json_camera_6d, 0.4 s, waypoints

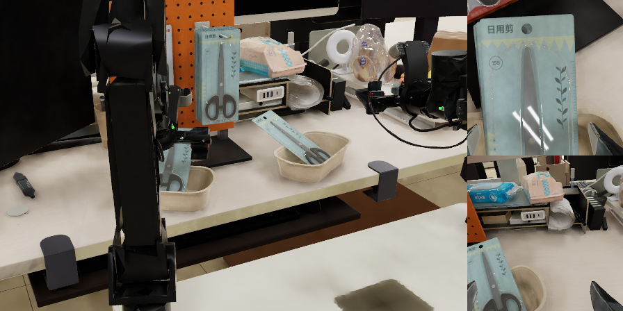R 278 -122 1147, -48 -23 85, 88 -10 47, 88. L -118 1 1095, 7 37 93, 100 3 -9, 89. Camera 517, 0 -92 -40
{"right": {"position": [0.278, -0.122, 1.147], "rotation": [0.024, -0.969, -0.245, 0.877, -0.097, 0.471], "gripper": 0.088}, "left": {"position": [-0.118, 0.001, 1.095], "rotation": [0.063, -0.929, 0.364, 0.995, 0.032, -0.092], "gripper": 0.089}}

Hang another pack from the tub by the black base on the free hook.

{"right": {"position": [0.278, -0.122, 1.147], "rotation": [0.024, -0.969, -0.245, 0.876, -0.097, 0.472], "gripper": 0.089}, "left": {"position": [-0.120, 0.006, 1.103], "rotation": [0.064, -0.934, 0.352, 0.995, 0.034, -0.091], "gripper": 0.089}}
